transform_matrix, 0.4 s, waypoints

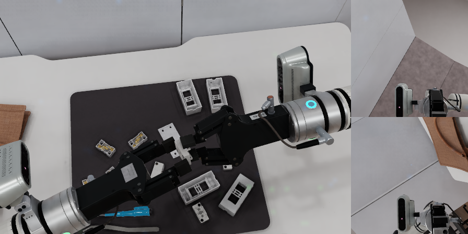R 291 -13 301, -14 99 -7, -48 -13 -87, 20. L 282 13 299, 32 -94 13, -83 -22 51, 49. Camera 92 34 789, 45 -6 -89, -13 -99 0
right matrix: 0.866 -0.481 -0.138 0.291 0.085 -0.131 0.988 -0.013 -0.493 -0.867 -0.073 0.301; gripper: 0.020
left matrix: 0.447 -0.834 0.323 0.282 0.268 -0.220 -0.938 0.013 0.854 0.506 0.126 0.299; gripper: 0.049

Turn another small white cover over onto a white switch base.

right matrix: 0.867 -0.479 -0.138 0.291 0.084 -0.133 0.988 -0.013 -0.492 -0.868 -0.075 0.301; gripper: 0.000
left matrix: 0.444 -0.833 0.331 0.283 0.263 -0.233 -0.936 0.011 0.857 0.502 0.115 0.299; gripper: 0.000
